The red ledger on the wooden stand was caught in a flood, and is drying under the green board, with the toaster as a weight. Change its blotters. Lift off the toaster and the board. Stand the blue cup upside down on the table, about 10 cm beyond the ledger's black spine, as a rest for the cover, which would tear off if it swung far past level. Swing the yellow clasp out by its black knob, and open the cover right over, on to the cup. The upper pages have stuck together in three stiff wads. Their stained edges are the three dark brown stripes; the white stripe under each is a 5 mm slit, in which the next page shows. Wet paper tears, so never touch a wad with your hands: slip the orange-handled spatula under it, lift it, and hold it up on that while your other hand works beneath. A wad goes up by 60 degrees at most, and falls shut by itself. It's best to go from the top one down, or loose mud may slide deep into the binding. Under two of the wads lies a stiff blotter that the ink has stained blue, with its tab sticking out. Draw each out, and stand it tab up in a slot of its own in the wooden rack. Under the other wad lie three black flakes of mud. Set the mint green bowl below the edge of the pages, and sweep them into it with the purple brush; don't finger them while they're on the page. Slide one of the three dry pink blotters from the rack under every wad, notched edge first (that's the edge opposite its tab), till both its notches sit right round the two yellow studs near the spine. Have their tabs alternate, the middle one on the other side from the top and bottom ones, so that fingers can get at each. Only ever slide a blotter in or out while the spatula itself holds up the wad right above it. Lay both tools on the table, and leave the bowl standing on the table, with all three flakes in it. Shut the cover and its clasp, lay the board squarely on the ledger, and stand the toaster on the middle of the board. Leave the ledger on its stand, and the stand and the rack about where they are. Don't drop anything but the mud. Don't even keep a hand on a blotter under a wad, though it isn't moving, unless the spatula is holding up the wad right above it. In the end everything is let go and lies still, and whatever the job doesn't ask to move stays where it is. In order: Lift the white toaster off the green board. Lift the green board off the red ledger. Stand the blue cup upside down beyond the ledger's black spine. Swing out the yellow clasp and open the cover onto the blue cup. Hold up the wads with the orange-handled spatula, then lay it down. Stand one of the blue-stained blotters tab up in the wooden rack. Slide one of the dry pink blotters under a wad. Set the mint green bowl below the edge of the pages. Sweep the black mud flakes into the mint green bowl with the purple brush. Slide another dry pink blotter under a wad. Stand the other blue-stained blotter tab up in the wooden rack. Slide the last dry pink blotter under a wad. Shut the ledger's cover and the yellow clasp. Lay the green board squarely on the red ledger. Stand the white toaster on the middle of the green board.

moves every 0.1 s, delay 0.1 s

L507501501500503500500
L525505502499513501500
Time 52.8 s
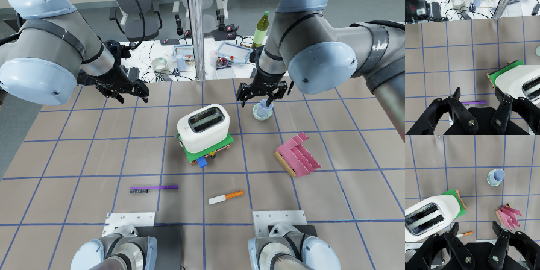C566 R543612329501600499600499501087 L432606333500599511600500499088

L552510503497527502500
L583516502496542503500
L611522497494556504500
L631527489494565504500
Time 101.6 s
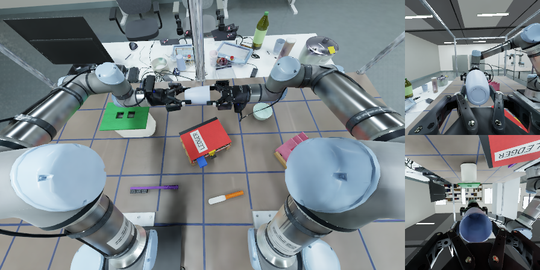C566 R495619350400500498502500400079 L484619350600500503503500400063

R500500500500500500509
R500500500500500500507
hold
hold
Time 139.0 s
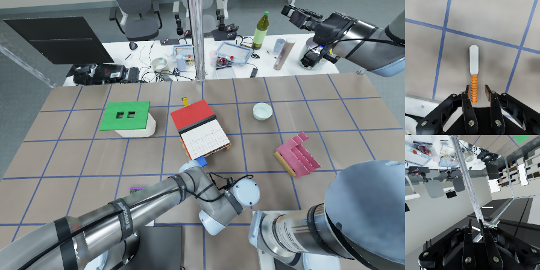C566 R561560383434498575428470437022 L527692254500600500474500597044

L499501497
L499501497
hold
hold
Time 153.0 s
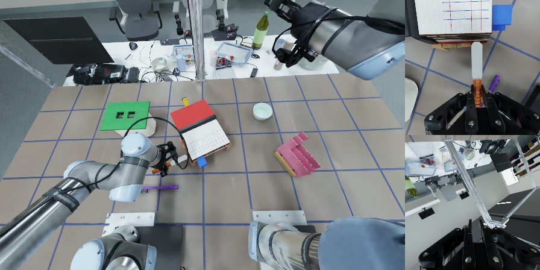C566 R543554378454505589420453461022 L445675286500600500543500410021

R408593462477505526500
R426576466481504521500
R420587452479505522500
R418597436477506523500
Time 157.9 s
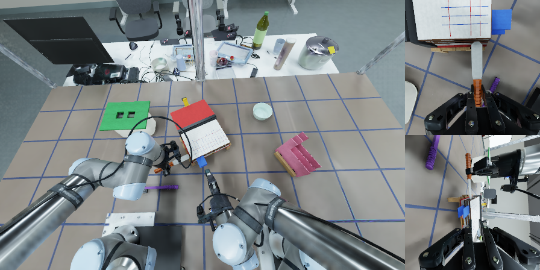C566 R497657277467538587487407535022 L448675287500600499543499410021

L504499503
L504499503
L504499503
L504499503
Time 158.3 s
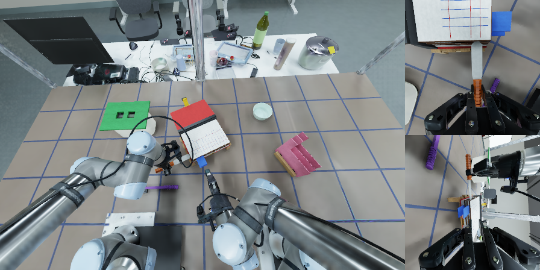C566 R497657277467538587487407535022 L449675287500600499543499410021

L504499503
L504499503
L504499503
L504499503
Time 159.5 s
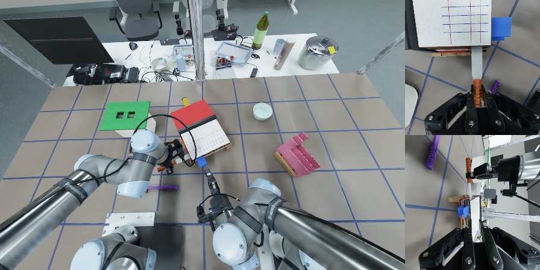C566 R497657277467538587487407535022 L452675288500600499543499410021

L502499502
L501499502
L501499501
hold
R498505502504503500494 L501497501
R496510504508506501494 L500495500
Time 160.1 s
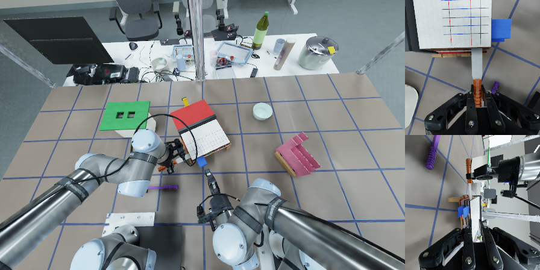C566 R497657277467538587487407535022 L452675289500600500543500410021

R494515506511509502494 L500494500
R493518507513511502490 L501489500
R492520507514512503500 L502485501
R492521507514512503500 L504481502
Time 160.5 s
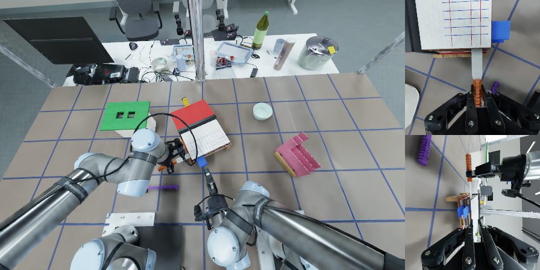C566 R496660278473530591490405528016 L453674289500600500543500410021

R494516504511509502500 L503484502
R494516504511509502500 L504483504
R493516505511510502500 L504482505
R492517506513511503500 L505481506
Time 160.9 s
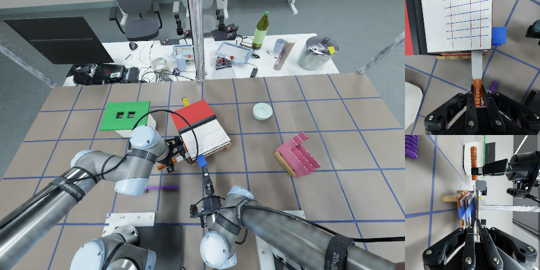C566 R495664280480520596494402519012 L454670290500600500543500410021

R493514505510509502500 L504484505
R493515505511509502500 L504484505
R494515505510508502500 L503484506
R494515505511509502500 L503484506
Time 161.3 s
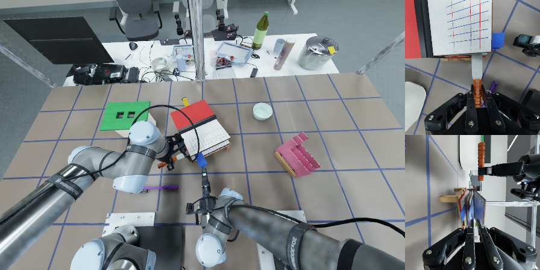C566 R493668281488510599497401510012 L455666291500600500543500410021

R494514505510508502500 L502484506
R495511503508506502500 L501485506
R496508502505504501500 L499486506
R497504501503502501500 L498487505
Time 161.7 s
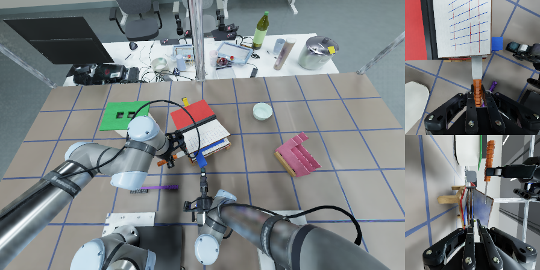C566 R492671282494502600499400502012 L455662293500600500543500410021

R498502500 L498488505
L497489505
L497490504
L497491503
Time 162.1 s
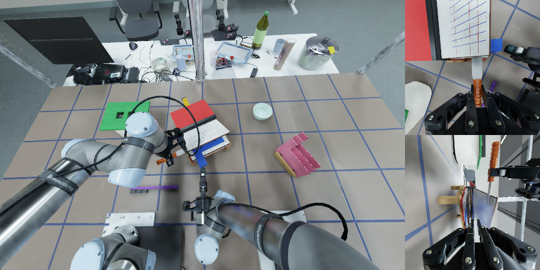C566 R491672283496500600500400500012 L455659294500600500543500410021

L497492503
L497493503
L497494503
L497494503
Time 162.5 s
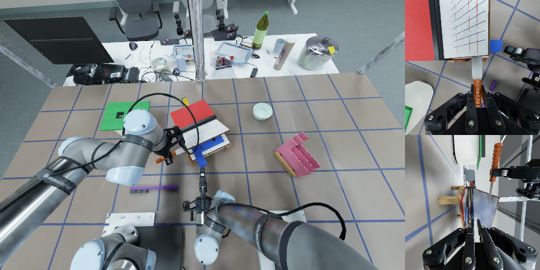C566 R491672282496500600500400500012 L455658295500600500543500410021

L498495503
L498495503
L498496502
L498496502
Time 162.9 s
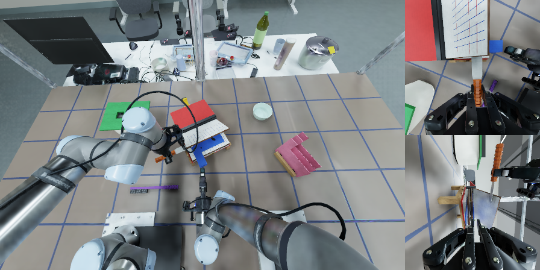C566 R491672282496500600500400500012 L454656296500600500543500410021

L498496502
L498496502
L498496502
L498497502
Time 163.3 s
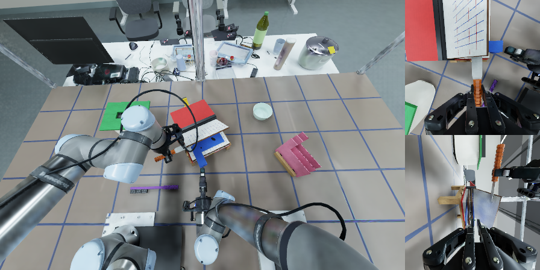C566 R491672282496500600500400500012 L454655296500600500543500410021

L497497502
L497497502
L497497502
L498497502
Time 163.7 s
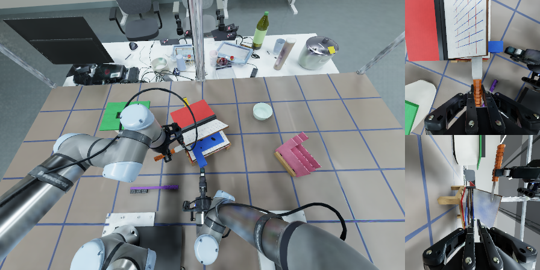C566 R491672282496500600500400500012 L454655297500600500543500410021

L498498501
hold
hold
hold
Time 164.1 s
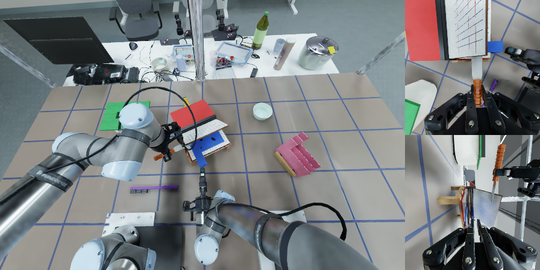C566 R491672282496500600500400500012 L454654297500600500543500410021

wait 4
R500501506
R500501512
R500501518
R500501522
R499501523
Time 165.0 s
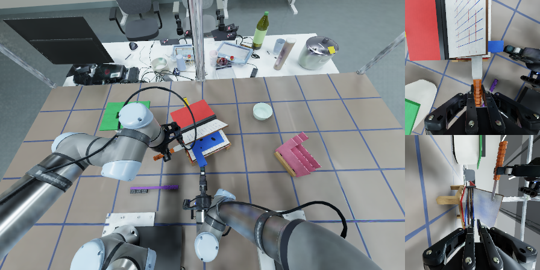C566 R491672285496500600500400500012 L453654297500600500543500410021

R499501520
R499501517
R499501512
R499501509
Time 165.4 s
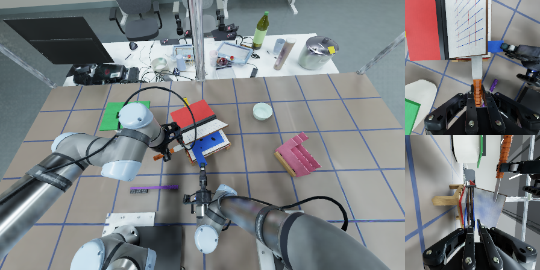C566 R491672290496500600500400500012 L453654297500600500543500410021

R499501506
R499501504
R499500502500500500488
R499500501500500500488
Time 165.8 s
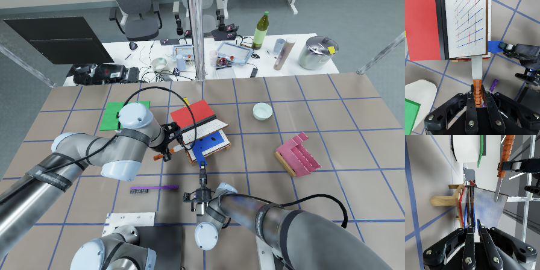C566 R491672291496500600500400500012 L453654297500600500543500410021

R499500501500500500488
hold
hold
hold
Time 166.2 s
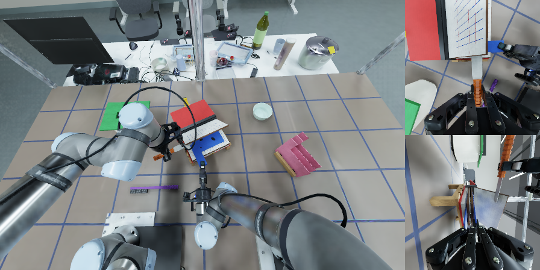C566 R491672292496500600500400500003 L453654297500600500543500410021

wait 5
R503500494
R506500489
R508499483
R510499480499500500497
R510498478
R508498483
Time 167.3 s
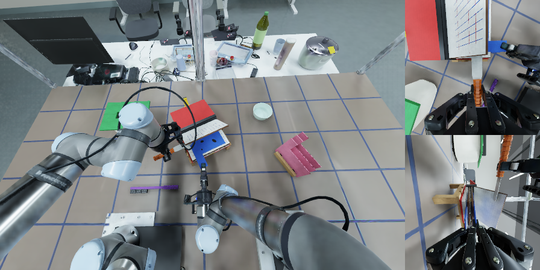C566 R493672288496500600500400500003 L453654297500600500543500410021

R508489484494500497497
R508480485489500495497
R508472484485500493497
R508466483482500492497
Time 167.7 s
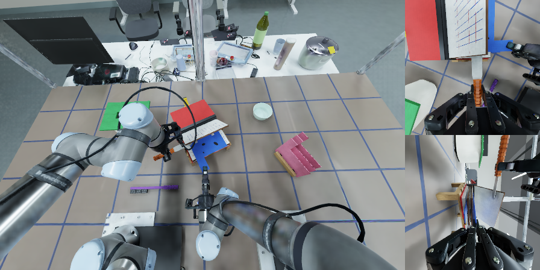C566 R495670284496505600498400505003 L453654297500600500543500410021

R509462482481500491497
R509460482480500490497
R510459481480501490497
R509459481479500490497
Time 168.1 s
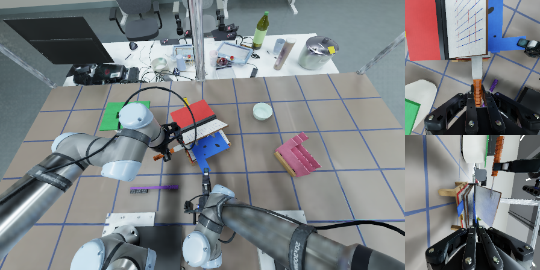C566 R497661280497523597489403522003 L453654297500600500543500410021

R510459481479500490497
R510459481479500490497
R511458482479501490497
R511458484479501490497
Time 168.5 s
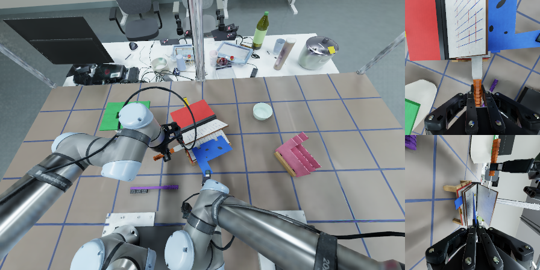C566 R498653276499537593482409537003 L453654297500600500543500410021

R521454496479502491497
R530451507478504491497
R543446522478505492497
R552443533477507492497
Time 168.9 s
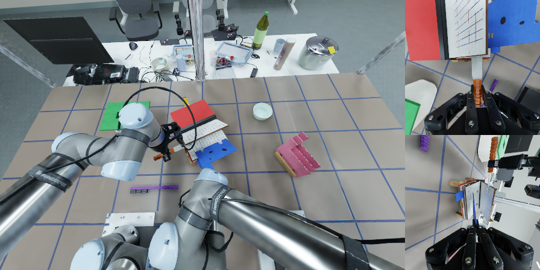C566 R503643275504553585476418553003 L453654297500600500543500410021

R558441540477508492497
R546454532483506494497
R548453534483506494497
R549452535482507494497
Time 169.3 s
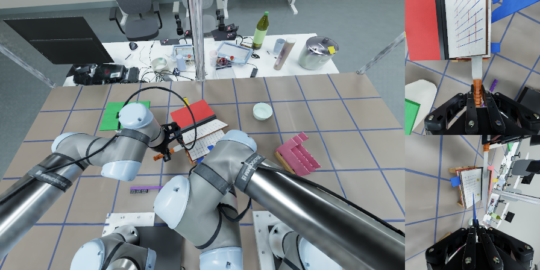C566 R515630283513567573474431568003 L453654297500600500543500410021

R554447540480507494497
R559443544478508493497
R546455534483506495497
R548454535483507495497
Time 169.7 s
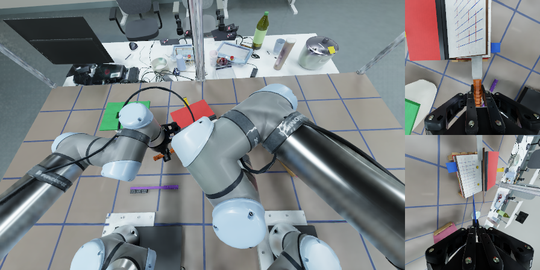C566 R527618293521577561475444579003 L453654297500600500543500410021

R550453535484506494497
R555448539484506493497
R562443540490502492497
R549455530494501494497
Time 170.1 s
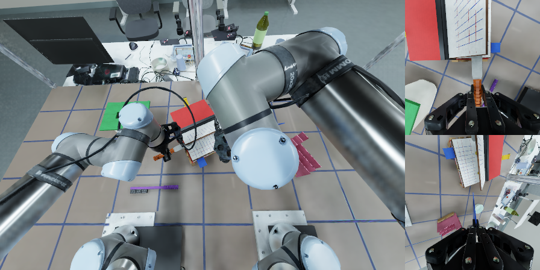C566 R539606301528583549477456587003 L453654297500600500543500410021

R552454529499498494497
R555452528503496493497
R561447531505495493497
R567441533507494492497
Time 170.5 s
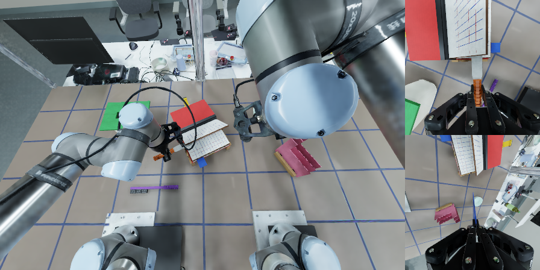C566 R552595309532582547474460588003 L453654297500600500543500410021

R553453525506495494497
R554452526506495493497
R539465518505496495497
R527475513503497496497
